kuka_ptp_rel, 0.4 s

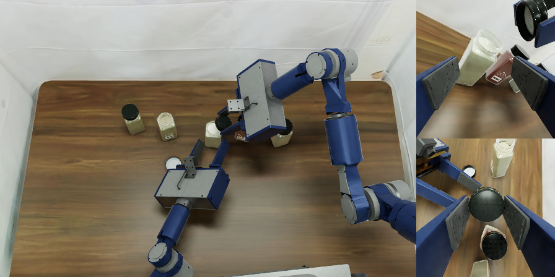R joints -60 100 86 -82 26 106 -74, 453 -45 141, 0 54 -84, 100 1 1, 40. L joints -60 -110 135 -92 80 17 -84, 419 -9 79, 84 -45 -32, -22 -80 55, 64. Camera 64 37 1205, 32 -3 -95, -10 -99 0

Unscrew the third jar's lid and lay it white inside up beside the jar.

R: PTP_REL {A1 -8.17, A2 -3.25, A3 10.42, A4 -1.95, A5 15.06, A6 -1.67, A7 -8.68}
R: GRIP(0.0)
L: PTP_REL {A1 0.18, A2 5.40, A3 -0.22, A4 -4.05, A5 -11.32, A6 -8.07, A7 -7.07}
L: GRIP(64.5)
